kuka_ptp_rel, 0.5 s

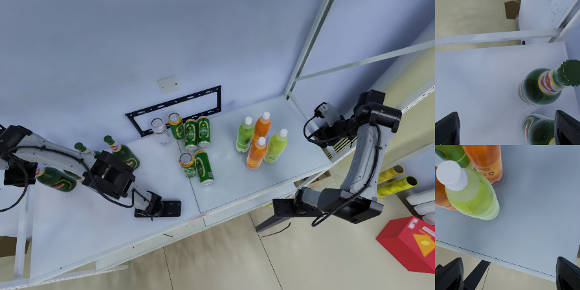R joints -24 70 89 -94 -26 -57, 212 -323 300, 39 30 -87, 60 -80 -1, 71. L joints 73 91 101 -67 -18 -28, 62 691 305, -15 59 -79, 96 27 2, 71. Camera -171 50 929, 47 -1 -88, -1 -100 0

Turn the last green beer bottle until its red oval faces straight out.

END
